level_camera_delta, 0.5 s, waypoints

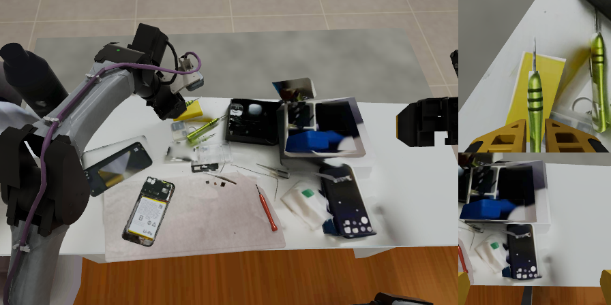R 335 411 252, -2 88 47, 100 0 5, 93. L -99 671 449, 35 91 23, 57 -1 -82, 9. Camera 719, 4 90 44, 100 -4 0

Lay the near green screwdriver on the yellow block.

R500500500500500500500 L500510501501500500496
